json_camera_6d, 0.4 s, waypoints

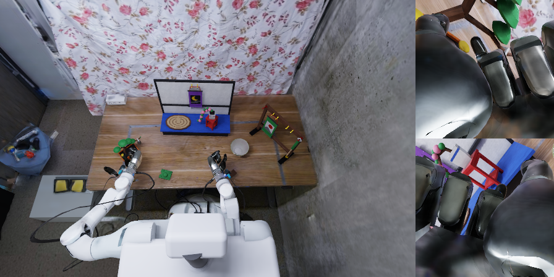R 86 91 1339, 52 -57 64, 84 46 -28, 30, tips 1 -152 239, 1 -192 240, 9 -149 145, 31 -152 139, 49 -153 126. L -508 85 1408, -73 -45 52, 65 -69 32, 33, tips -33 150 226, -33 195 225, -17 158 128, 3 162 122, 21 171 111. Camera 1379, 1 -48 -88
{"right": {"position": [0.086, 0.091, 1.339], "rotation": [0.136, -0.682, -0.719, 0.844, 0.459, -0.276], "gripper": 0.030, "thumb": [0.001, -0.152, 0.239], "index": [0.001, -0.192, 0.240], "middle": [0.009, -0.149, 0.145], "ring": [0.031, -0.152, 0.139], "little": [0.049, -0.153, 0.126]}, "left": {"position": [-0.508, 0.085, 1.408], "rotation": [-0.218, -0.566, -0.795, 0.647, -0.693, 0.317], "gripper": 0.033, "thumb": [-0.033, 0.150, 0.226], "index": [-0.033, 0.195, 0.225], "middle": [-0.017, 0.158, 0.128], "ring": [0.003, 0.162, 0.122], "little": [0.021, 0.171, 0.111]}}

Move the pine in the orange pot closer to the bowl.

{"right": {"position": [0.086, 0.091, 1.339], "rotation": [0.137, -0.681, -0.719, 0.844, 0.460, -0.276], "gripper": 0.030, "thumb": [0.001, -0.152, 0.239], "index": [0.001, -0.192, 0.240], "middle": [0.009, -0.149, 0.145], "ring": [0.031, -0.152, 0.139], "little": [0.049, -0.153, 0.126]}, "left": {"position": [-0.537, 0.067, 1.426], "rotation": [-0.219, -0.565, -0.795, 0.645, -0.696, 0.317], "gripper": 0.035, "thumb": [-0.033, 0.151, 0.226], "index": [-0.033, 0.195, 0.225], "middle": [-0.017, 0.158, 0.128], "ring": [0.003, 0.162, 0.122], "little": [0.021, 0.171, 0.111]}}
